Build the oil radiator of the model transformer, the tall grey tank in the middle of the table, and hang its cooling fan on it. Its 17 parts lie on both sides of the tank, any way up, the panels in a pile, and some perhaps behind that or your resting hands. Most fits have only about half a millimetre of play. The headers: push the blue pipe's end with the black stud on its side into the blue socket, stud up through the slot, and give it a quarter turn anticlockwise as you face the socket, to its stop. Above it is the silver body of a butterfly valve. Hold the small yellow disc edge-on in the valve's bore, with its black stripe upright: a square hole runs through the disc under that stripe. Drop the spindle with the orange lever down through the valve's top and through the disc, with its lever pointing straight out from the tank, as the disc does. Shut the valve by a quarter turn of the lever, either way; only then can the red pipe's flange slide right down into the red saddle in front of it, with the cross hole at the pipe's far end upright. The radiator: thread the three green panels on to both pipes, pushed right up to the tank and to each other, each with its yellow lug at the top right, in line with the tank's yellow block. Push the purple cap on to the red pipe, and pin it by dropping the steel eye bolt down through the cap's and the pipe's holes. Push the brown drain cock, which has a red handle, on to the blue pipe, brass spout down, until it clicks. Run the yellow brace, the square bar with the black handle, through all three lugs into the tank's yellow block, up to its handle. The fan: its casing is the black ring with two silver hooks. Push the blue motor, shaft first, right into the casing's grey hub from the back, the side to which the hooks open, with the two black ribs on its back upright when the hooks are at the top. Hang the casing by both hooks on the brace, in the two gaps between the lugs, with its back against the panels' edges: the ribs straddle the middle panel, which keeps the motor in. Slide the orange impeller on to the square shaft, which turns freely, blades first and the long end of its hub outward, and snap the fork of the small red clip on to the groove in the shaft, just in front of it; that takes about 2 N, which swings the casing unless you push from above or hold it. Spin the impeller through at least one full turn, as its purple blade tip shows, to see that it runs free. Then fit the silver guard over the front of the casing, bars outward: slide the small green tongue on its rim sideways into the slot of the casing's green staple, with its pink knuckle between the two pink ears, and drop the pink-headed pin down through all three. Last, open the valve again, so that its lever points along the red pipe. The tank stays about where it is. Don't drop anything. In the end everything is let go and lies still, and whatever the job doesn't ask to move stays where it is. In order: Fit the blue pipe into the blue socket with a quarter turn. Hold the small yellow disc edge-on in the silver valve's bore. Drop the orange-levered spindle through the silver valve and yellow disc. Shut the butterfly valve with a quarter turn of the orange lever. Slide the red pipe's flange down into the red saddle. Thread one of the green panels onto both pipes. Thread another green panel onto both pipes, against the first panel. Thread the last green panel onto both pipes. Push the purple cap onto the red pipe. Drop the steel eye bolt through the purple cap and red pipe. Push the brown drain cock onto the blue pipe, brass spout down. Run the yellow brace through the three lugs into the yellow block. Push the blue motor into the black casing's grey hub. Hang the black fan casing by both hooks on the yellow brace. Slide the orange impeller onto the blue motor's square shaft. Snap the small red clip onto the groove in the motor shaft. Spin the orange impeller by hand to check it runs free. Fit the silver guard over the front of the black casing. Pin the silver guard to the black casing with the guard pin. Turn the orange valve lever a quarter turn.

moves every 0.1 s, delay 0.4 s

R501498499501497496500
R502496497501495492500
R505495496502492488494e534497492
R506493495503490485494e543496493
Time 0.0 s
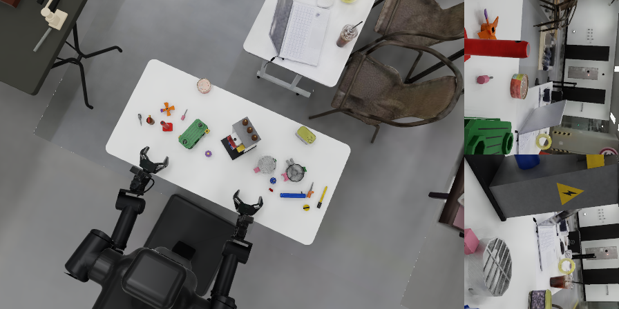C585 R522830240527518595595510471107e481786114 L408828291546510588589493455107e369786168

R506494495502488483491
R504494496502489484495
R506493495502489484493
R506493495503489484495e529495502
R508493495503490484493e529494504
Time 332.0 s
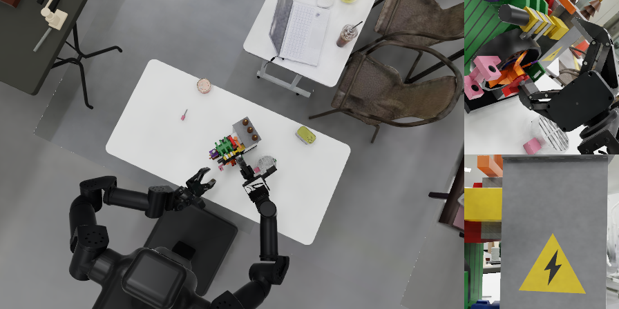C585 R502805283449499586500600502106e530772157 L476813258572534561532562428068e355771232

R497505499
R496505498
R496504498
R495504497
R494503496
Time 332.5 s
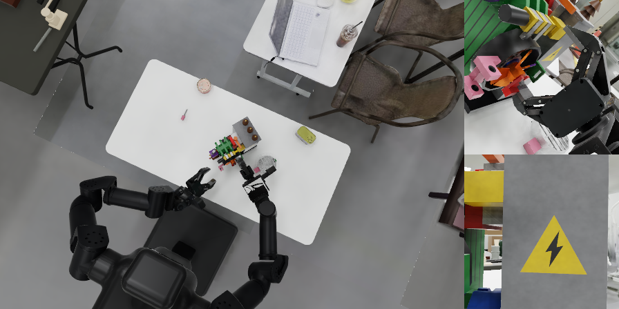C585 R501808282449499586500600502106e529773158 L476813258572534561532562428068e355771232

R494502496
R494502496
R493501496
R494501495
R494500495
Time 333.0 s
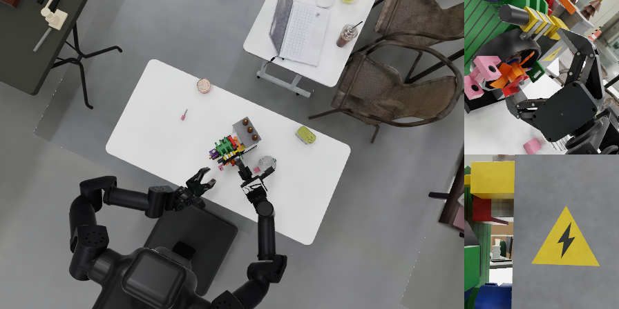C585 R499809281449498586500600502106e528774157 L476813258572534561532562428068e355771232

R494500496e495505493
R495500496e495505494
R495499496
R494500496
R494500496
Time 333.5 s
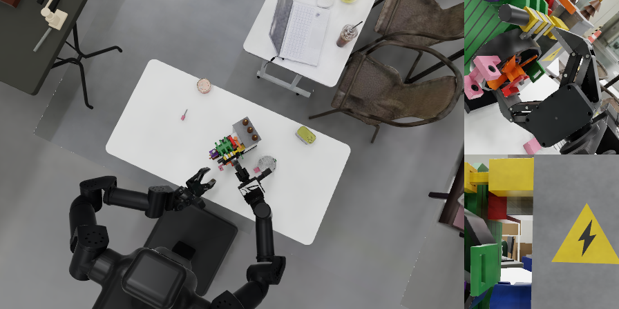C585 R496810280449499586501600502106e527775155 L476813258572534561532562428068e355771232

R497500497
hold
hold
hold
hold
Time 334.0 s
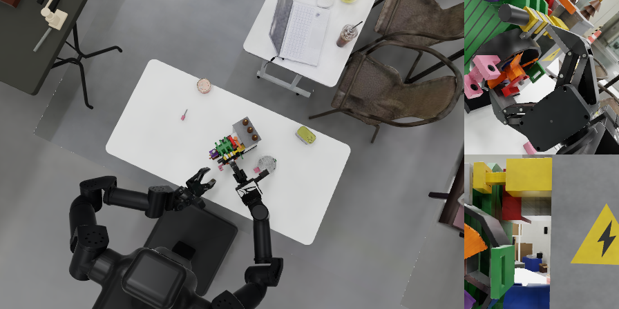C585 R493810278449498586500600502106e526776153 L476813258572534561532562428068e355771232

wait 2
R498500498
R495501497
R494501497
R494500497
R494499496
R495499496
R495499497
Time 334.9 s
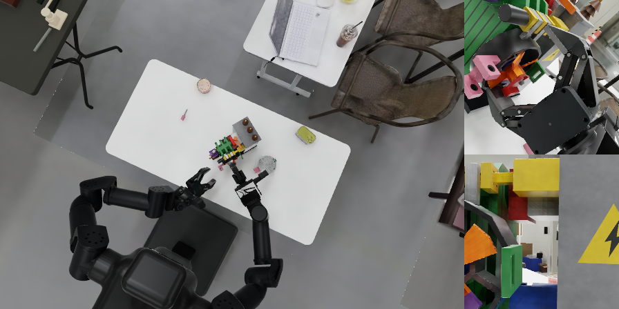C585 R492810277449498586500600502106e525777152 L476813258572534561532562428068e355771232

R494498497
R495496497
R497494497
R498494498
R499493499
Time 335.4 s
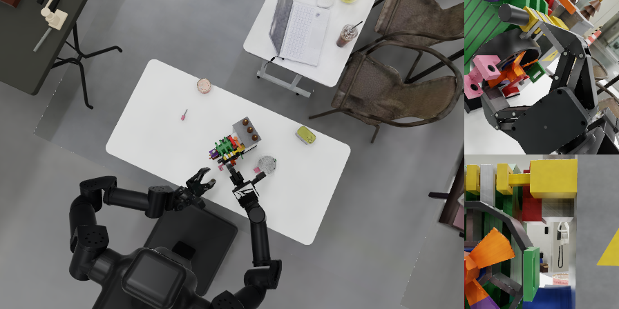C585 R489809276449498586500600502106e525777150 L476813258572534561532562428068e355771232

R499493500
R500493500
R500493500
R500493500
R500493500
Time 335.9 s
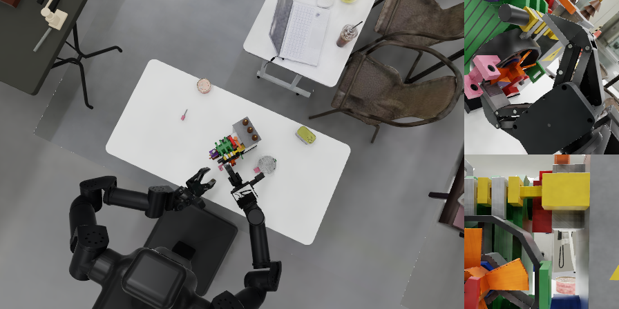C585 R488807275449499586500600502106e525778147 L476813258572534561532562428068e355771232

R500493500
R501493500
R501493500
R500493500
R500493500
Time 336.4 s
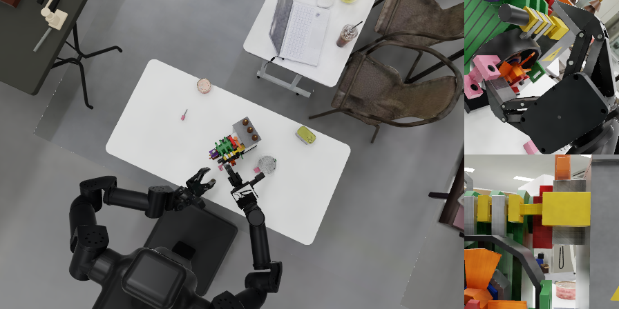C585 R488804275449498586500600502106e526777147 L476813258572534561532562428068e355771232

R500496500
R501495500
R501494500
R501493501
R502494501
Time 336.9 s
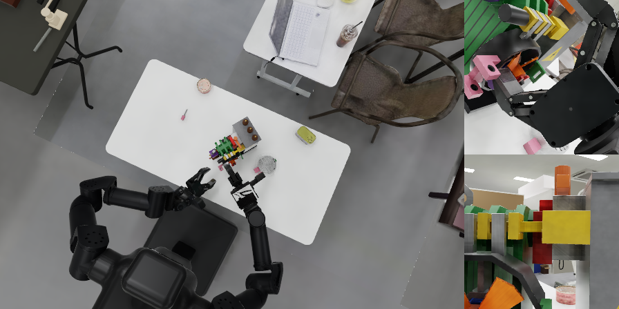C585 R488800274449498586500600502106e527777146 L476813258572534561532562428068e355771232

R503493501
R503493501
R503493502
R504494503
R504494503
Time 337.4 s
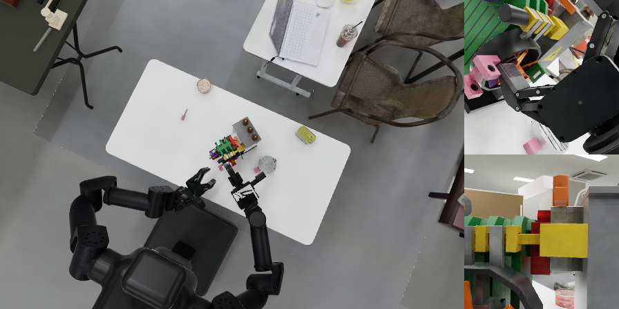C585 R488798275449499586500600502106e527776145 L476813258572534561532562428068e355771232

R505495503
R505496504
R505497504
R506497504
R506498504
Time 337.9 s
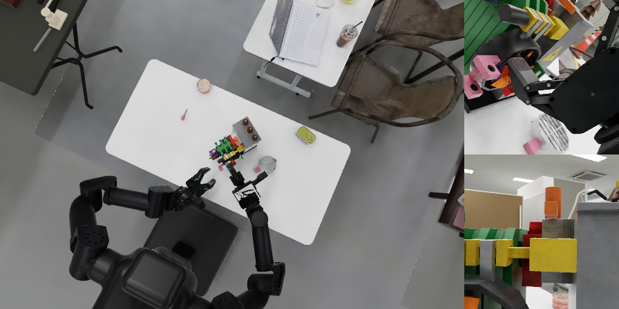C585 R490795275449498586500600502106e528776146 L476813258572534561532562428068e355771232

R507499504
R507499504
R506498504
R506498505
R507499505
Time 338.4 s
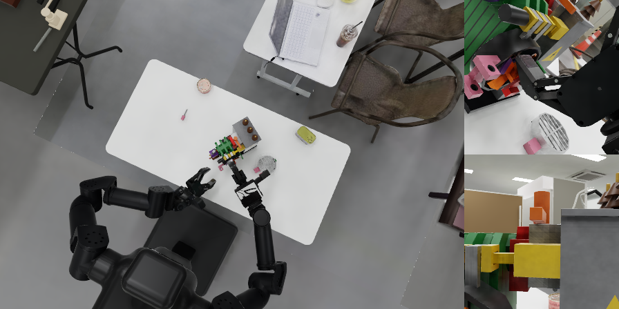C585 R493794277449499586500600502106e529775147 L476813258572534561532562428068e355771232

R506499504
R502498502
R500498501
hold
hold
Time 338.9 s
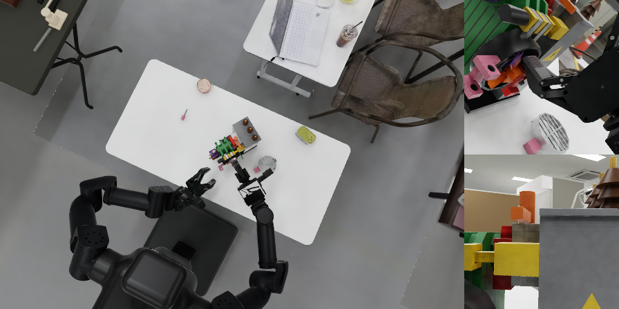C585 R496794279449499586501600502106e530774149 L476813258572534561532562428068e355771231

hold
R504499493 L498493493498498498500
R508500486 L496485487496496495500
R515503478498501499500 L495481478494495492500
R519504473497501498500 L493482474492493491500
R520508483492503493500 L492489471491493491500
R517512494488505489500 L493494471491493490500
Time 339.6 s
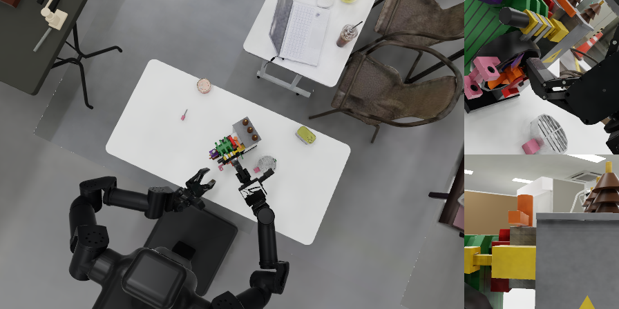C585 R497793278449498586500600502106e531773148 L475812257571533562535560428068e354772230

R514509499488505488500 L494502475492494492500
R515510499488505488500 L495506478494496494500
R516510499488505488500 L497506485496497496500
R516510500488505487500 L498507489497498497500
R515511501488505487500 L499503495
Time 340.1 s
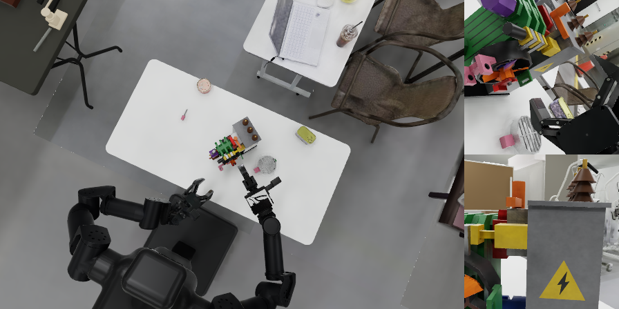C585 R505797270453513587510599491106e536770139 L472805246569530566551545427068e351775223

R514512500488505488500e499501504 L499502497
R514513500488505488500e498502506
R515512501488506488500
R515513502488506488500
R513514502488505488500
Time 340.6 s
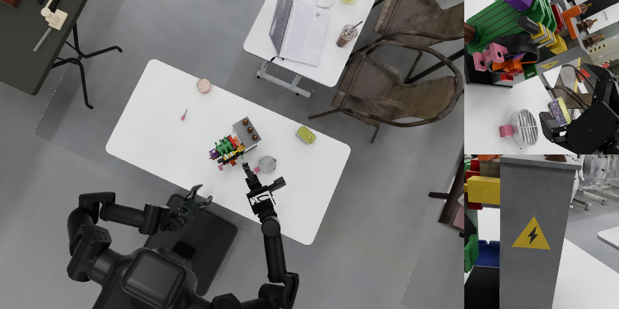C585 R515805270470546583531587463106e539767139 L470807239568530567557536426068e349777217

R514516501488505488500
R514517501488505488500
R514518501487505488500
R514518502487505488500
R515518502488505488500
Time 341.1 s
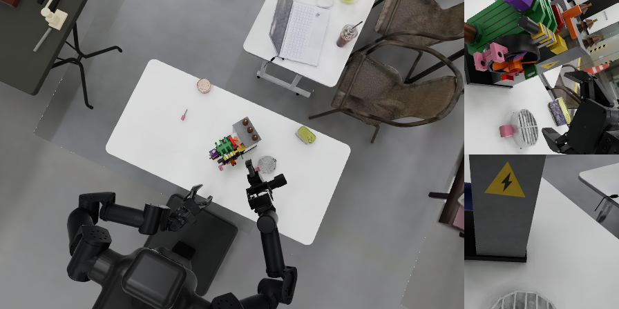C585 R523814269492570571544567440106e538768144 L470808239568530567557536426068e349777217

R515519502488505488500
R515521501487505488500
R513520502488505489500
R508512502493503493500
R506510502494502494500
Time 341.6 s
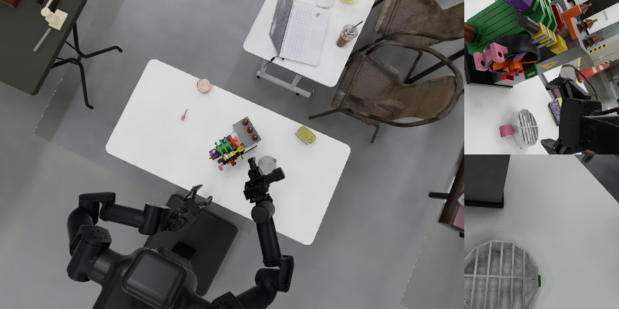C585 R532824268516584552549539422106e535769154 L470808239568530567557536426068e349777217

R509511500493503493500
R507511501494503494500
R506509501495502495500
R504506500497501497500
R503504500497501498500
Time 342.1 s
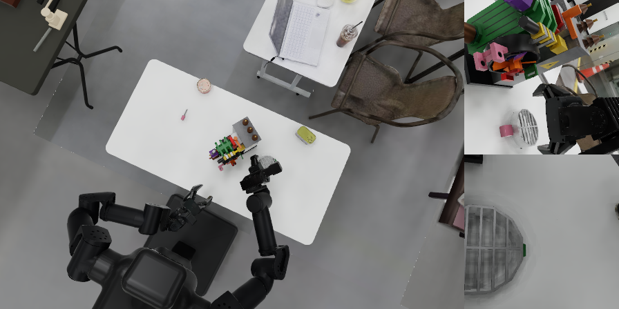C585 R538832268533588536548517414106e531769163 L470808239568530567557536426068e349777217

R504505500497501497500
R504506501497501496500
R504506500496502496500
R503505500497502497500
R501502501
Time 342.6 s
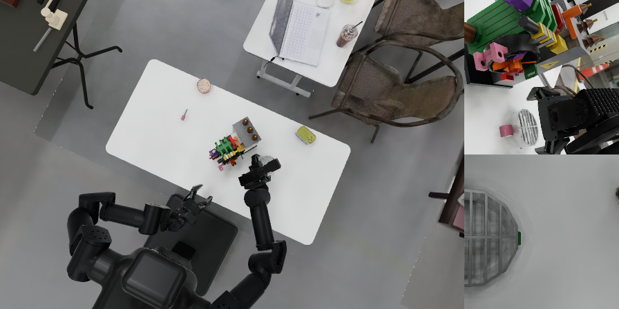C585 R540836268539588529546508412106e529768168 L470808239568530567557536426068e349777217

hold
hold
hold
R503505501
R505509502
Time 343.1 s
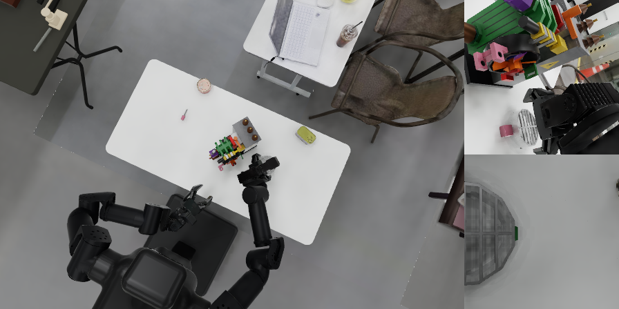C585 R542838268544587524545502411106e526768172 L470808239568529567557536426068e349777217

R506513503499500500500
R505513503
R504508502
R503507502
R503507503
R503507502
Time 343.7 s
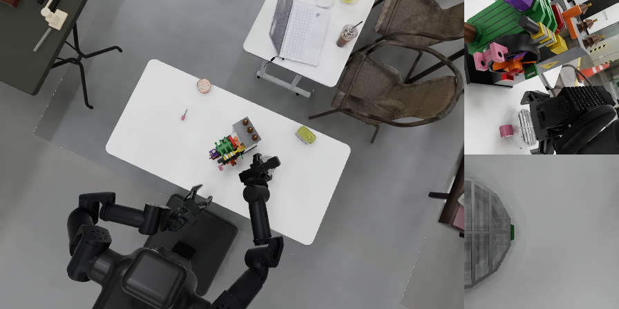C585 R544842269544587523544501410106e525768174 L470808239568529567557536426068e349777217

R503505501
R503505501
R503506502
R502505502
R500503501500499500475
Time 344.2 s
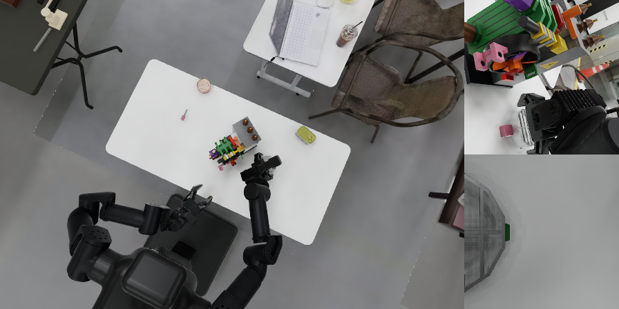C585 R546845270544587523544501410106e523768176 L470808239568529567557536426068e349777217

R499501501500499500475
R500500500500500500482
R500501499500500500490
R500500500500500500490
R500500500500500500490
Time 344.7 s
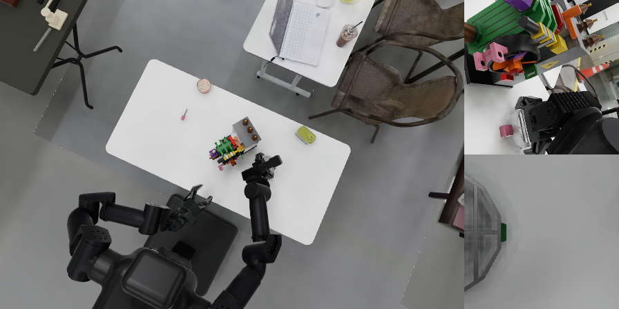C585 R547848271544587523545501411100e522767177 L470808239568529567557536426068e349777217

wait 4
R500491500
R500483500
R497476501505498504490
R494473500510496507490
R494480498513495509490
R492489497515494510490
R492493496515494511490
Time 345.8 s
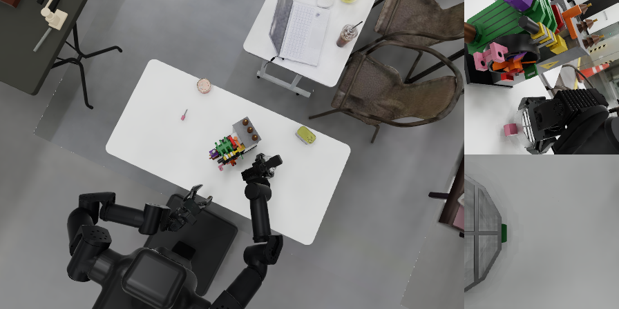C585 R546843271543587524545502411092e525767175 L470808239568529567557536426068e349777217

R492494495514494511490
R492493495514495510490
R492493496514495511490
R491493496514495511490
R492492495514495511490
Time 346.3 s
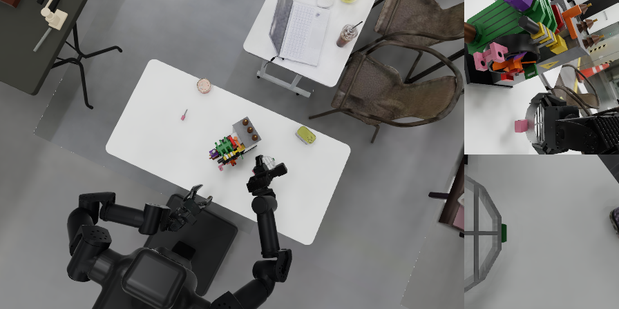C585 R542835271524583549551532421092e533768160 L470808239568529567557536426068e349777217

R489492495514495511490
R489492494514496511490
R486491494514498512490
R485491493513499513490
R481489493513500513490
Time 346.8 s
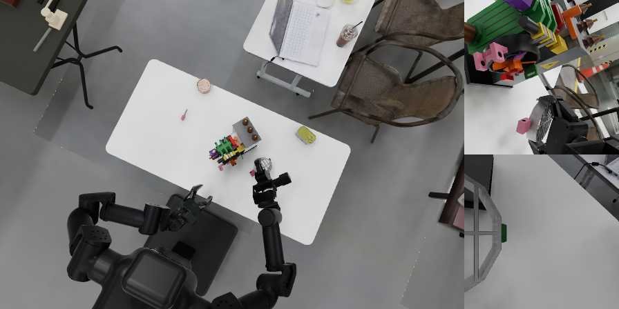C585 R536830270502569572549562439092e537769147 L470808239568529567557536426068e349777217

R479488493513502513490e486512481
R474488491512503514490e481515479
R471488490512505515490
R471489491513506514490
R470492491513507512490
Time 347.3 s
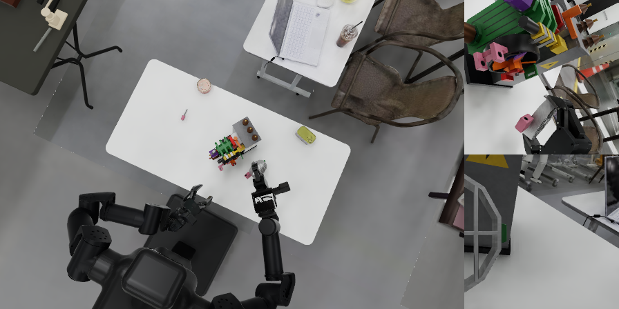C585 R528824268487547587534585460092e535771137 L470808239568529567557536426068e349777217

R473495491514507510490
R475497492515506508490
R485501495509504505490
R487503499506503504490
R489499503508503503490
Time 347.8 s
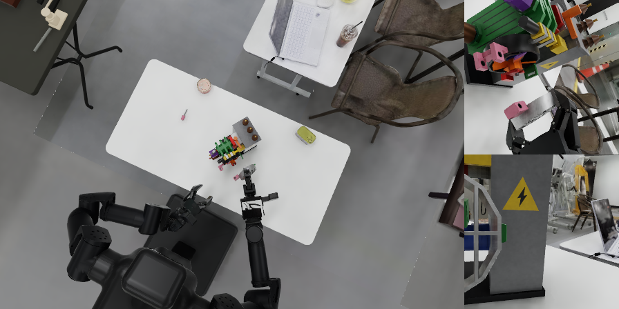C585 R514817265488520597511598481092e524778129 L470808239568529567557536426068e349777217

R486500502507502503490
R490500502505502502490
R493500504502501501490
R495501505
R497500507
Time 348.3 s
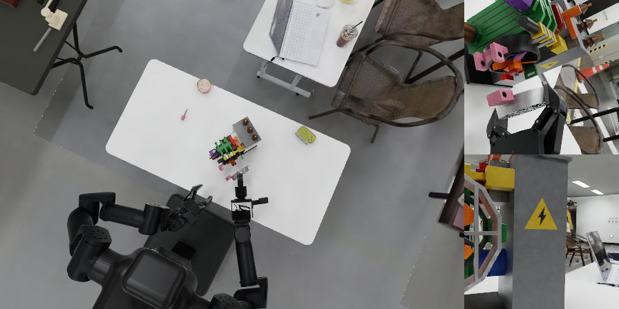C585 R506816264494501600502600499092e514783128 L470808239568529567557536426068e349777217

R496499507
R496499506
R498499504
hold
hold
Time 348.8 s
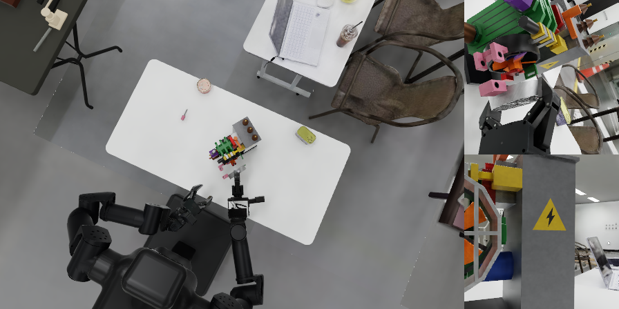C585 R503816266495499600500600501092e511785130 L470807239568529567557536426068e349777217

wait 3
R499499500
R498499502
R496499505
R496500506
R497500506
R497500506
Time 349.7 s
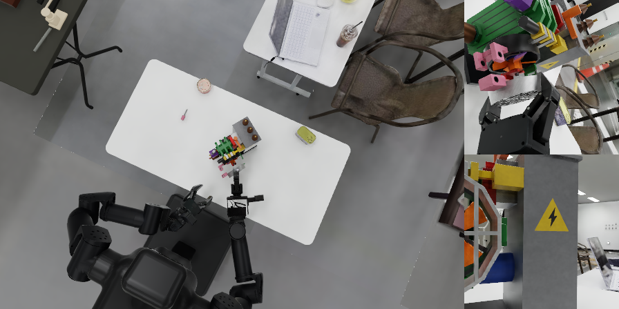C585 R503816267495499600501600501092e510785132 L470807239568529567557536426068e349777217

R497499505
R497500506
R497500506
R497500506
R497500505
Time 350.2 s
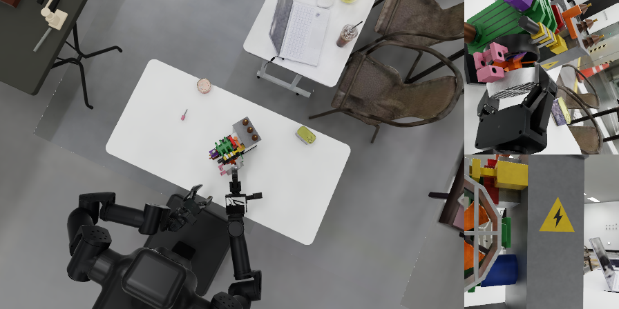C585 R501816270495499600500600502092e509786134 L470807239568529567557536426068e349777217

R497500504
R498500503
R499500502
hold
hold
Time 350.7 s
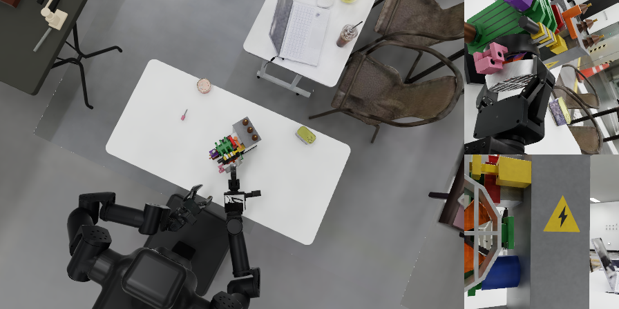C585 R499815273495498600500600502092e508786136 L470807239568529567557536426068e349777217

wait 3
R501500501
R502500501
R502500501
R502500501
R503500501
R503500502
R503500502
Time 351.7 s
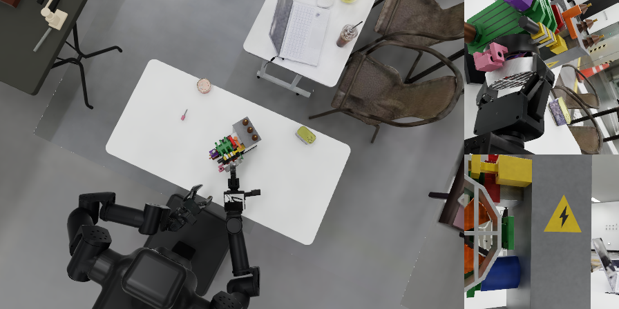C585 R499815274495498600501600502092e508786137 L470807239568529567557536426068e349777217

R504500501
R504500501
R504500501
R504500501
R505500501e507498503
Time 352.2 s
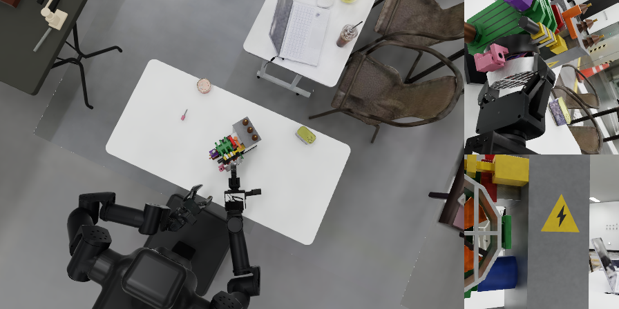C585 R500815274495499600501600501092e508786138 L470807239568529567557536426068e349777217

R500500500
hold
hold
hold
hold
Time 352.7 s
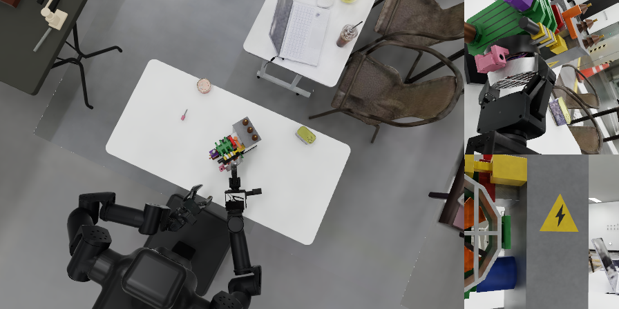C585 R500815275495498600500600502092e509786139 L470807239568529567557536426068e349777217

R501500499500498500490
R502499498499497500490
R503499499
R503499500
R503499501
R504499502
